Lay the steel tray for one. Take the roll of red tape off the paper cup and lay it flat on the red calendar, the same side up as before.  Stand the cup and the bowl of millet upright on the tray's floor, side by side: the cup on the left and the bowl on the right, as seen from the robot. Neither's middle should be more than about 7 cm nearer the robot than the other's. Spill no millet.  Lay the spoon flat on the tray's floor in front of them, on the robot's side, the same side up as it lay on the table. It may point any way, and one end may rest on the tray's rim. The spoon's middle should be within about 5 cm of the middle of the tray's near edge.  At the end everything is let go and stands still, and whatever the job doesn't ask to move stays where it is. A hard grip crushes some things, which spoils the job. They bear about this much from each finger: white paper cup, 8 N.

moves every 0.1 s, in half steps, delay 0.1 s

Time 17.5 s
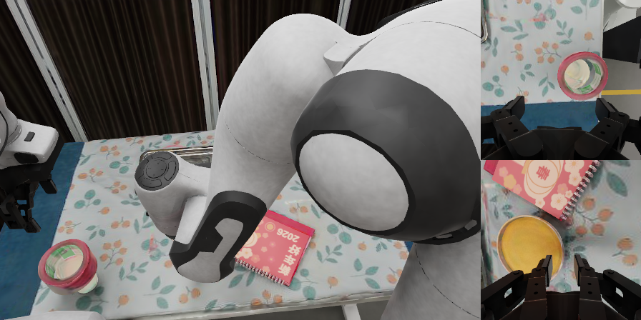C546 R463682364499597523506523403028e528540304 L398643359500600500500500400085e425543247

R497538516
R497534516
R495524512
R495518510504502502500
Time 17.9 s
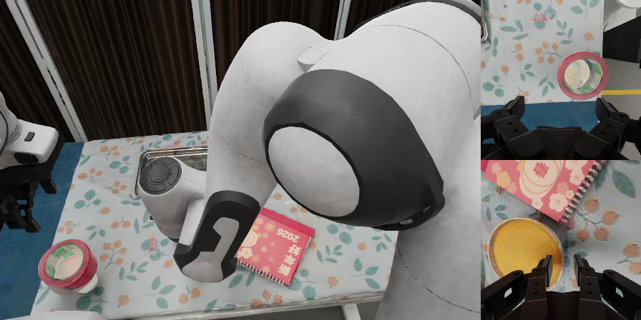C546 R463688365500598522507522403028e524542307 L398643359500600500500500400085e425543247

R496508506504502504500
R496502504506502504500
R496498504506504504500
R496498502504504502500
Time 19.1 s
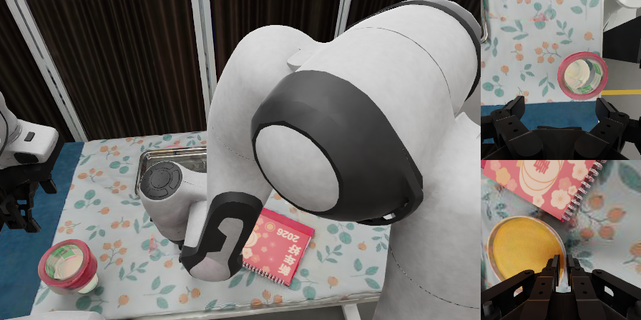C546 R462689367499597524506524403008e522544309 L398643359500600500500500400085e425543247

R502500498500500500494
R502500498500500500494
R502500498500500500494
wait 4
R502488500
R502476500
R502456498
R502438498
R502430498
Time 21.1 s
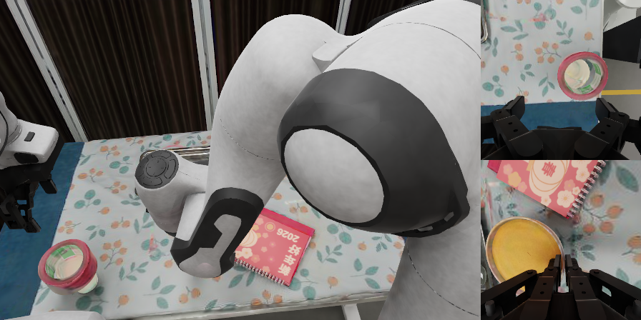C546 R462682367498597525504525403006e527541305 L398643359500600500500500400085e425543247

R506480497
R504488496
R502496498
hold
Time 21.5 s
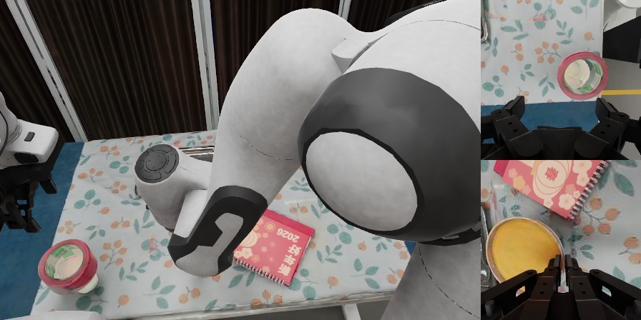C546 R463679366498597525505525403006e529540303 L398643359500600500500500400085e425543247

R498506500
R498506502
R496506504
R496506504
R496506504
R496506504
R496506504
R496506504
R496504504
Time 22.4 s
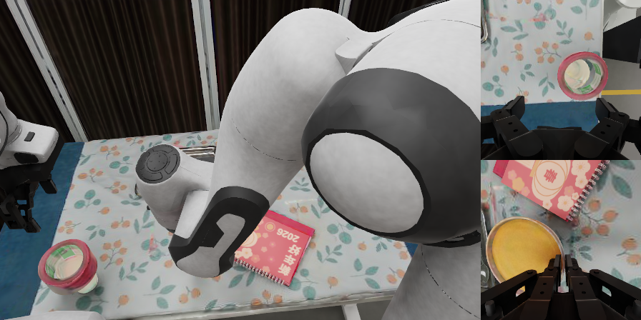C546 R463679366499597524506524403006e530539302 L398643359500600500500500400085e425543247

R494502503
R494500505
R494498505
R494498505
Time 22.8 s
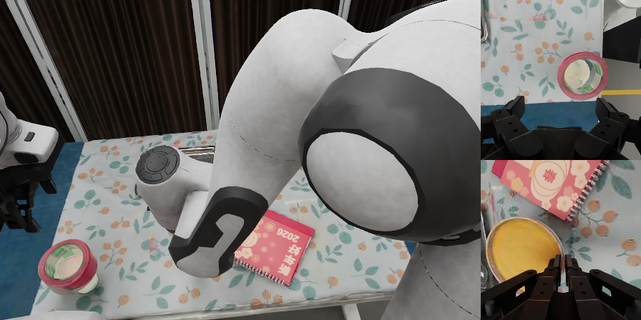C546 R463680366499597524506524403006e529540303 L398643359500600500500500400085e425543247

R496500504
hold
hold
hold
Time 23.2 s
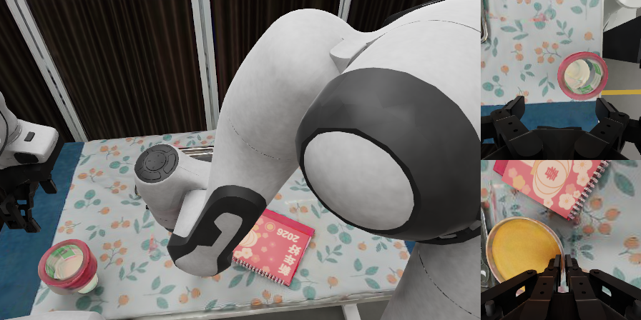C546 R463679367499597524506524403006e529540303 L398643359500600500500500400085e425543247

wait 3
R501498514
R502498530
R501498558
R501500584
R501502612
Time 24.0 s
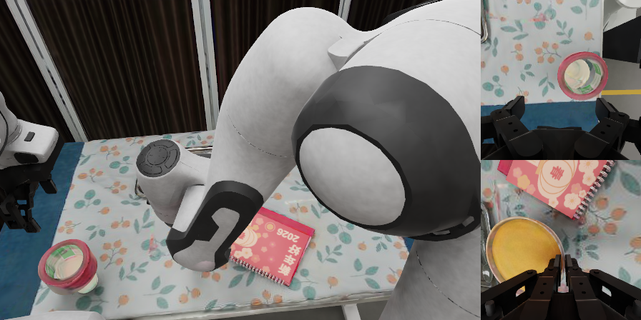C546 R462679369498597524505524403006e529540304 L398643359500600500500500400085e425543247

R499506630
R497508640
R494508644
R494510644
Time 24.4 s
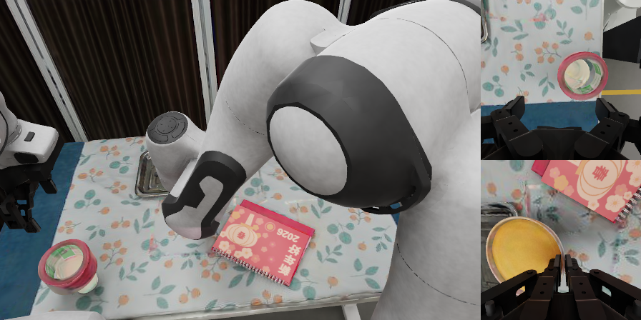C546 R463678389497597525505525403006e525544312 L398643359500600500500500400085e425543247

R492510642
R491514638
R489516634
R486524617
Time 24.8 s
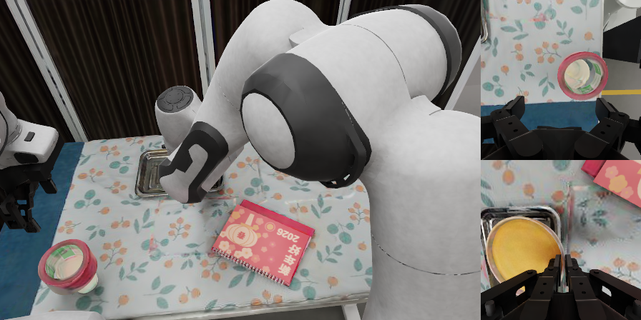C546 R464679410498597526505526403006e522550322 L398643359500600500500500400085e425543247

R486530603
R486536577
R485538557
R485534533
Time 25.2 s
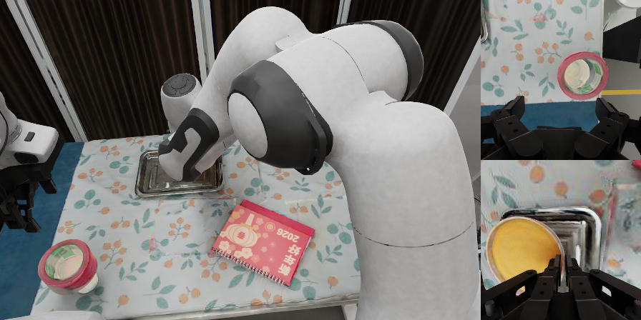C546 R464683425498597526505526404006e519557331 L398643359500600500500500400085e425543247

R486530519
R487520507
R490512503
R492506499
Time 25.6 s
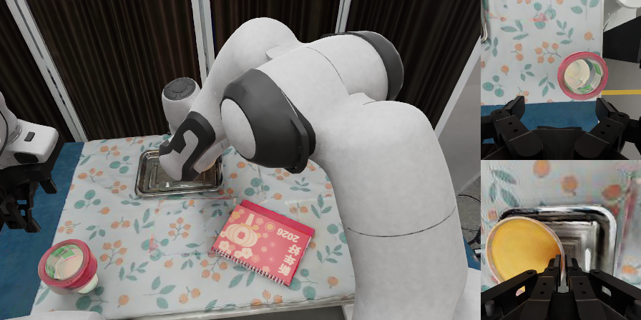C546 R463689430498597525505525403006e517562336 L398643359500600500500500400085e425543247

R494504498
R494504496
R494504496
R494504496
R494504496
R494504496
R494504496
R496504496498500500520
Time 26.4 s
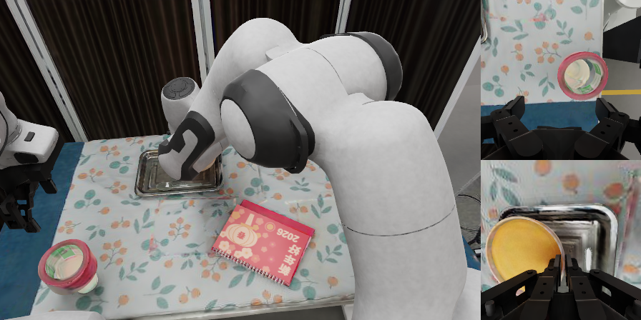C546 R463689430498597525505525403006e517562336 L398643359500600500500500400085e425543247

R498504496498500500520
R500504496498500500520
R504504498498500500508
R506502500
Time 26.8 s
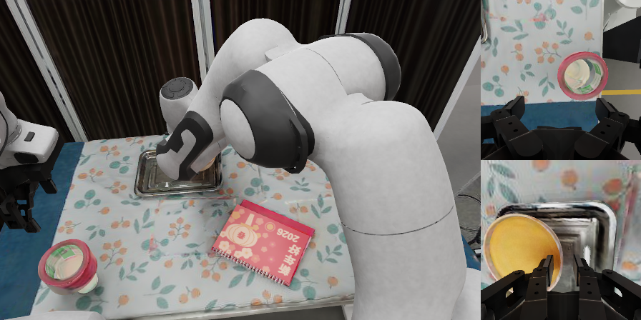C546 R461689430498597524506524403025e516563337 L398643359500600500500500400085e425543247

R506500502
R504500502
R502498500
hold
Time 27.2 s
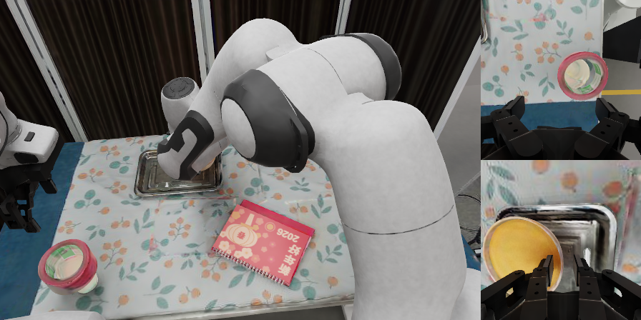C546 R462689430498597524505524403025e517563337 L398643359500600500500500400085e425543247

hold
R500478498 L504524498500500500463
R500458498 L506546497500500500463
R508434497 L508576495500500500465
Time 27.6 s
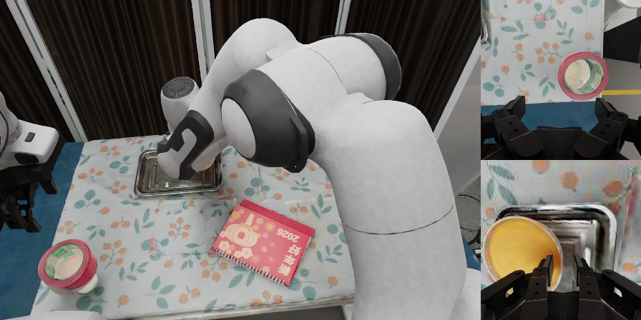C546 R462689430498597524505524403025e517562337 L398644359500600501500501400076e425543248

R519414491 L509596493498498500480
R562406477 L504592494496498500494
R601408464498500500500 L500580498494498500500
R645422444494500500500 L494556502494500500500
